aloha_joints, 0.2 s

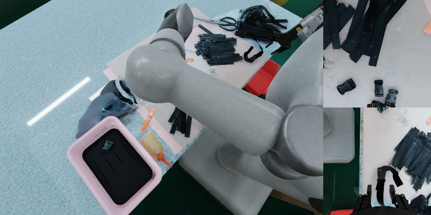R joints -70 39 50 -123 -4 -24 62, 185 -341 98, 31 49 -81, 93 2 37, 36. L joints -92 10 117 -68 38 -58 -37, 451 53 74, -1 0 -100, 55 83 -1, 39. Camera 126 444 795, 28 -28 -92, -71 -70 0
[-1.609, 0.177, 2.046, -1.182, 0.663, -1.004, -0.640, 0.56, -1.219, 0.673, 0.880, -2.146, -0.077, -0.421, 1.078, 0.51]

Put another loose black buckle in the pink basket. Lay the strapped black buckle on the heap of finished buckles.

[-1.581, 0.194, 2.054, -1.207, 0.695, -0.972, -0.632, 0.57, -1.188, 0.694, 0.818, -2.134, -0.116, -0.400, 1.045, 0.51]
